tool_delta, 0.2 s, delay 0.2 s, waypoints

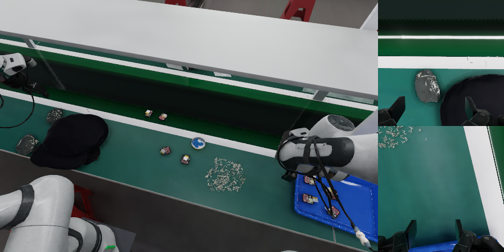R 406 804 342, -4 100 2, 51 1 86, 61. L -680 677 662, 8 96 28, 97 0 -26, 89. Camera 869, 0 81 58, 100 0 0

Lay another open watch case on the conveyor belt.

R572474502499504516503 L500501500500500500500
